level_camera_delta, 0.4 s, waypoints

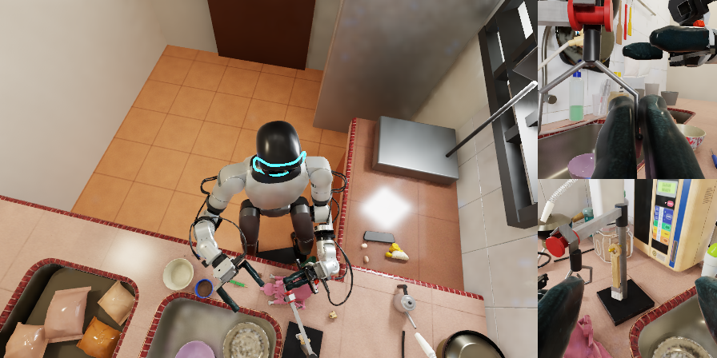R -56 783 23, 68 10 -73, -73 2 -68, 73. L 58 853 54, -84 -41 -36, -38 -4 93, 3. Camera 1127, 0 90 43, 100 0 0

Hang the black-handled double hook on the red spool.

R500500500 L498503501501501500497
